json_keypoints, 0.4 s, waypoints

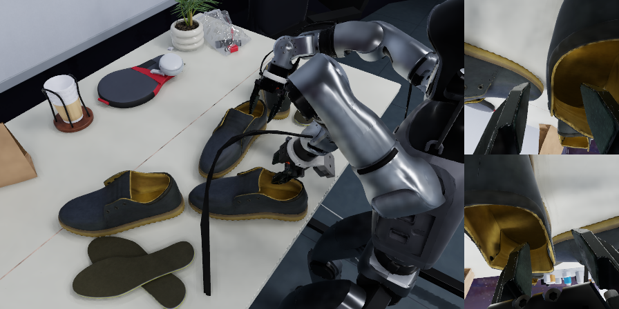R 363 -71 91, 4 54 -84, -98 -13 -12, 43. L 239 62 88, 49 6 -87, -49 85 -22, 43. Camera 19 521 662, 41 -56 -72, -81 -59 0
{"right": {"points": [358.3, -135.1, 192.3, 393.7, -67.0, 94.9, 331.4, -74.9, 87.2]}, "left": {"points": [180.6, 55.3, 192.6, 223.9, 88.8, 81.2, 254.6, 35.3, 95.0]}}

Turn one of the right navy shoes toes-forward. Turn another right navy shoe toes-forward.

{"right": {"points": [359.6, -124.0, 171.1, 374.6, -58.9, 71.0, 354.9, -61.0, 68.6]}, "left": {"points": [193.3, 55.7, 173.6, 248.2, 70.3, 67.4, 257.7, 53.2, 71.9]}}
